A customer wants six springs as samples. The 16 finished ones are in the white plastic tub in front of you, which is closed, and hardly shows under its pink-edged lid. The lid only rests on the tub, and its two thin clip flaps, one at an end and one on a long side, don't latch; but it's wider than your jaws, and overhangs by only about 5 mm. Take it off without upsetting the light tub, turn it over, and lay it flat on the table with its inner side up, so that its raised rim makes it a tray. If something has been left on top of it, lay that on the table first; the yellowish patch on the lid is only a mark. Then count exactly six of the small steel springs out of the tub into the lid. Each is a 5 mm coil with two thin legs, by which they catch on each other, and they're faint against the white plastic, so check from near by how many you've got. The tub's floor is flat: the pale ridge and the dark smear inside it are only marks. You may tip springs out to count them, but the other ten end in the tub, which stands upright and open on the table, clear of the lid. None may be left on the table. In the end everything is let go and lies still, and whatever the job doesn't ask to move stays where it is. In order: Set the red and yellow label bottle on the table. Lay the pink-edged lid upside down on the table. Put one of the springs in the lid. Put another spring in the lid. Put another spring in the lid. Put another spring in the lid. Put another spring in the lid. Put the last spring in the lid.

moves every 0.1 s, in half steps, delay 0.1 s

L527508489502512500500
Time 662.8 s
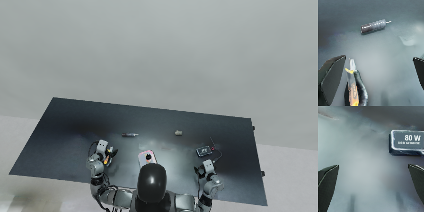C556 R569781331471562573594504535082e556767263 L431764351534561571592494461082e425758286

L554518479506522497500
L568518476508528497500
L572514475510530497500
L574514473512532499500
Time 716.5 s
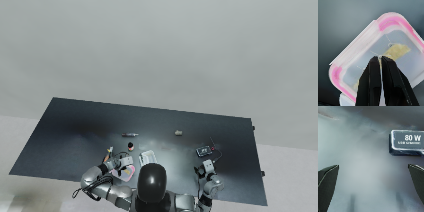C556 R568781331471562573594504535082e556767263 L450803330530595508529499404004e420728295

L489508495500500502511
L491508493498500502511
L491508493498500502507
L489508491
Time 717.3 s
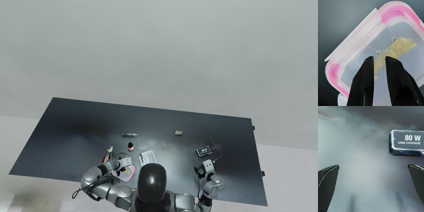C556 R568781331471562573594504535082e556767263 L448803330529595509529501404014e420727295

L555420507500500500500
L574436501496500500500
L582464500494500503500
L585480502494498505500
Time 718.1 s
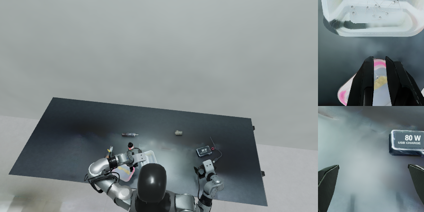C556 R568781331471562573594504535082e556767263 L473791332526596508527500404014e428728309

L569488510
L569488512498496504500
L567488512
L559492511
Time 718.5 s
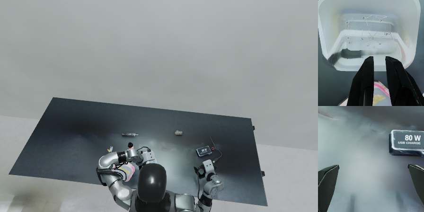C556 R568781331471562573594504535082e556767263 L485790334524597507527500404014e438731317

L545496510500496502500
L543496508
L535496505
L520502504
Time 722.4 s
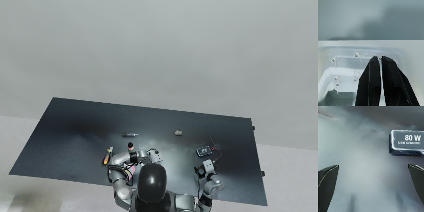C556 R568781331471562573594504535082e556767263 L494805336523597508529501404004e449740321

L500478496
L498452496
L500420496
L506400499
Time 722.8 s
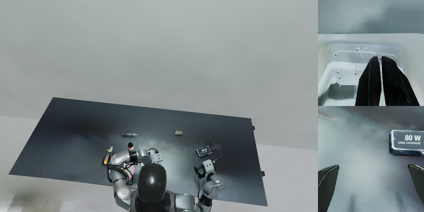C556 R568781331471562573594504535082e556767263 L493799336521597508529502404004e448737322

L506430495
L505464493
L506488497
L504490502
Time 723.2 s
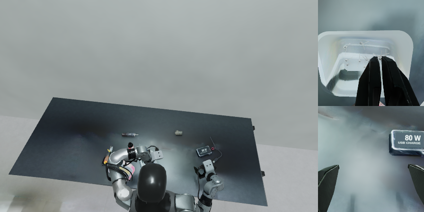C556 R568781331471562573594504535082e556767263 L493791335521598507528500404004e448732322

L504490504
L506490503
L504492504
L502496502
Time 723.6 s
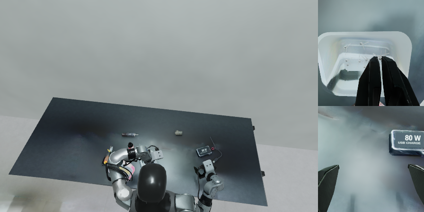C556 R568781331471562573594504535082e556767263 L494791336522597507528501404004e447732322

hold
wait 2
L471500495
L441502489500500498500
L435504488
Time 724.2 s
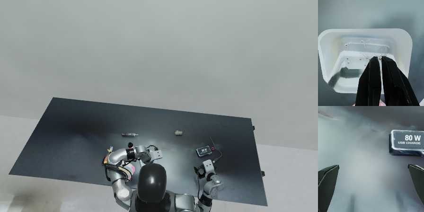C556 R568781331471562573594504535082e556767263 L489790335522597507530500405004e443731320

L438506486502504496500
L434506486501504494500
L434506486502504496500
L436506486504506496500
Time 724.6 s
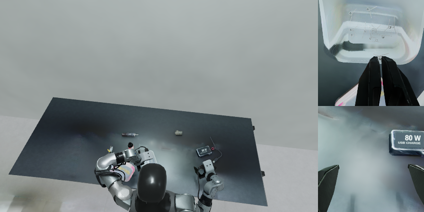C556 R568781331471562573594504535082e556767263 L476790333524597508531500405004e431729312

L430508484502506498500
L432510486
L434510484500504498500
L430510482500504496500
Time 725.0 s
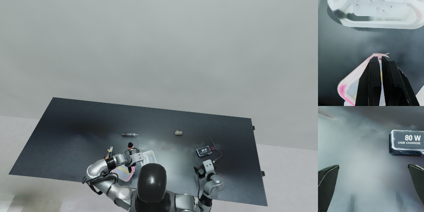C556 R568781331471562573594504535082e556767263 L464791331526596509531500405004e423726302

L430510484
L436518484500506498500
L430526484500506498500
L443522487
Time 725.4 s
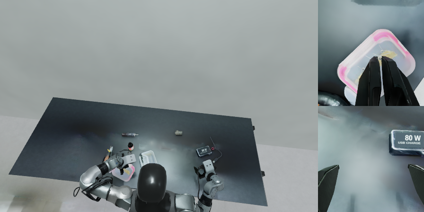C556 R568781331471562573594504535082e556767263 L452792329529595509530500405004e419724293

L451532489
L455546488
L446564485
L451570487
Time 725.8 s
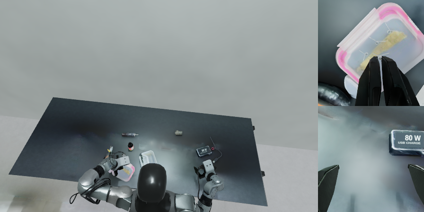C556 R568781331471562573594504535082e556767263 L445798328530595509529500404004e418724291

L467548491
L479524494
L487510491498500502510
L491510489498500502510
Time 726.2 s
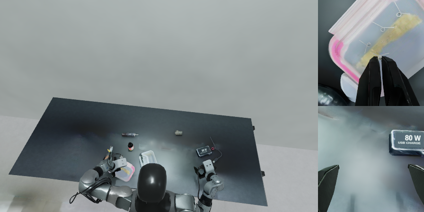C556 R568781331471562573594504535082e556767263 L442803328530595510529501404006e418726292

L491510489496500502507
L491510487
L491506491
L495504492
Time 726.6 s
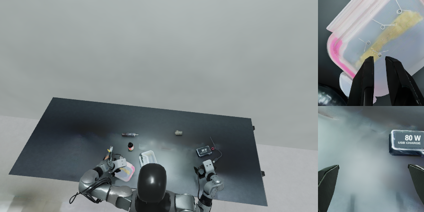C556 R568781331471562573594504535082e556767263 L441804327529595510529501404014e418726291

L514464499
L533422505
L559420513500504500500
L576446513498506498500
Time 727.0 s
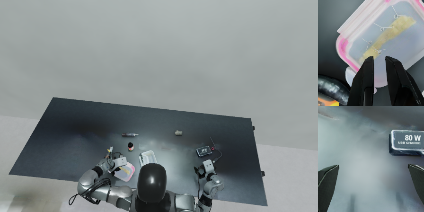C556 R568781331471562573594504535082e556767263 L444795329528595511528502404014e418724291

L567470510496506500500
L568480516498506502500
L570486520498506502500
L578490523498508502500
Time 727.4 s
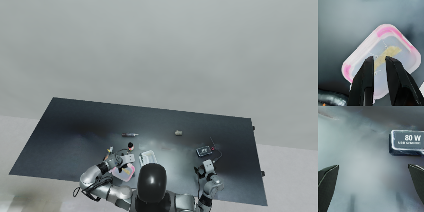C556 R568781331471562573594504535082e556767263 L457791331528596507523500403014e421725297

L576488523500508502500
L577488525500508504500
L575488527500506504500
L573488529500506504500
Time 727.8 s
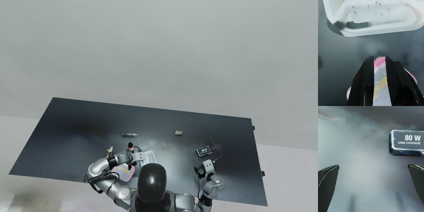C556 R568781331471562573594504535082e556767263 L470791334526596504516500401014e427728307

L573488531500504502500
L575486531502506502500
L546488524
L542490520502502502500
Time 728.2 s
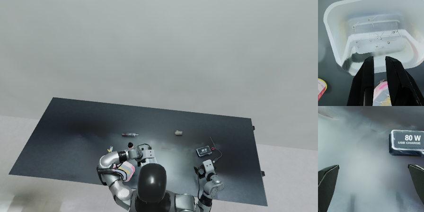C556 R568781331471562573594504535082e556767263 L484790339524597502511499401014e438730318

L542492520502502500500
L552494519502506500500
L538494519
L528494515
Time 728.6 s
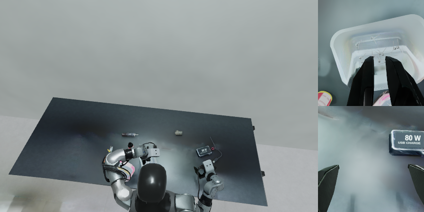C556 R568781331471562573594504535082e556767263 L491791340524597501509499400014e445731321

L515500513
L509504509
L509508509
L509510509
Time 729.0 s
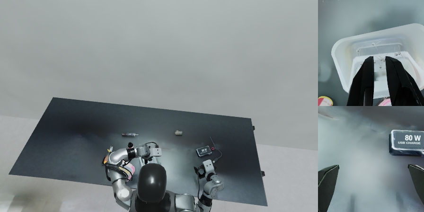C556 R568781331471562573594504535082e556767263 L492792341523597501510498400014e447732322

L511510507504504500500
L509508507
L509504507
L507500507
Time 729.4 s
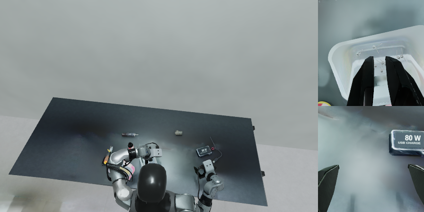C556 R568781331471562573594504535082e556767263 L492795342522597501509499400014e448734322

L509496505
L509494505
L509492505
L507492505
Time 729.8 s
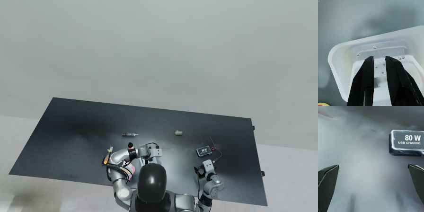C556 R568781331471562573594504535082e556767263 L493795342523597501509499400014e448734322

L506492503
L507492505
L504494504
L504496504
L502498502
hold
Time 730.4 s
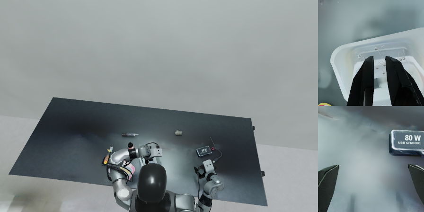C556 R568781331471562573594504535082e556767263 L493795342523597502508500400014e449734322

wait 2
L500520500
L498540500
L498550498
L496548498
L496538498
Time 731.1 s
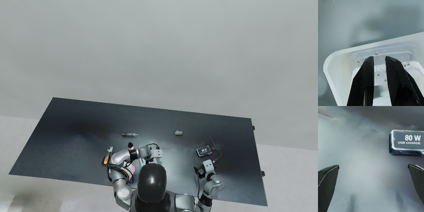C556 R568781331471562573594504535082e556767263 L493800342524597502508500400014e449737322

L496532498
L496522498
L498518496
L497512494
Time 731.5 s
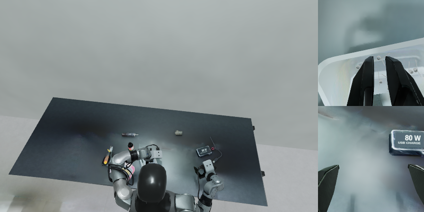C556 R568781331471562573594504535082e556767263 L493804343524597503508501400014e450739322

L497510494
L495508494498500500492
L495508494498500500492
L495506494
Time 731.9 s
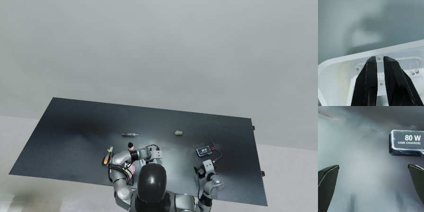C556 R568781331471562573594504535082e556767263 L494805343524597503508501400008e450740322

L495506494
L495506494
L495506494
L495480494498500502505
L495454494
L500422496
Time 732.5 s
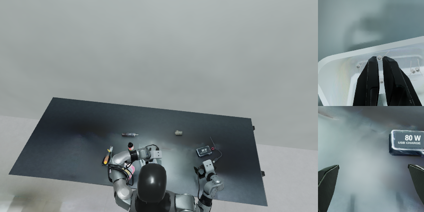C556 R568781331471562573594504535082e556767263 L491803343522598503509501400007e449738322

L510400497
L510430495
L509466491
L507490493
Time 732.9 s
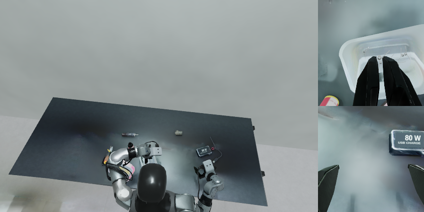C556 R568781331471562573594504535082e556767263 L492792343522598503509501400007e448731322

L508490499
L508490499
L508490501
L508492501
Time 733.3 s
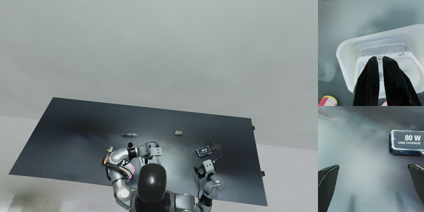C556 R568781331471562573594504535082e556767263 L492791343523597502508501400007e448731322

L504494502
L504498500
hold
hold
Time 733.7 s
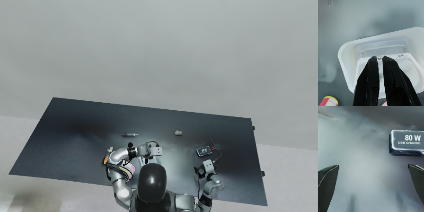C556 R568781331471562573594504535082e556767263 L493790343523597503508501400007e447731322

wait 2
L473502486500496498500
L447502473500490498500
L436504462500490496500
L438504458500492496500
L438504456499492494500
